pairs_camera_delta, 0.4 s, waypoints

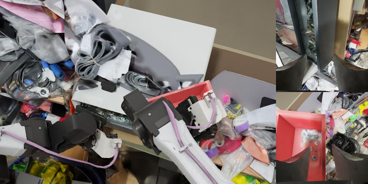R 147 77 882, 74 -16 65, 41 88 -25, 45. L -137 78 1024, 48 -16 86, -23 92 30, 55. Camera 2197, 0 -42 -91

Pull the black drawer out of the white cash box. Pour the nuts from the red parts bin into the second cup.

R: position x=+2 y=+6 z=+14 rotation rx=+1.2 ry=+2.2 rz=+1.5 grip=-1 | L: position x=+3 y=-2 z=+16 rotation rx=-0.3 ry=-0.8 rz=+0.1 grip=-1
